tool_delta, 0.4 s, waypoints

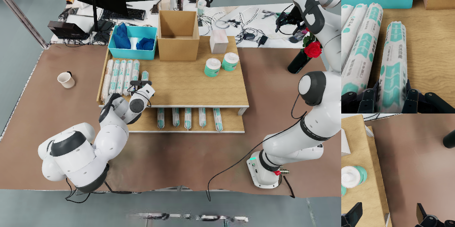R 618 729 865, -4 100 6, 98 5 -21, 88. L -179 1033 690, -4 70 71, 100 5 0, 40. Camera 1223, -1 89 45, 100 1 0

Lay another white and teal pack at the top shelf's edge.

L495502508498497500461
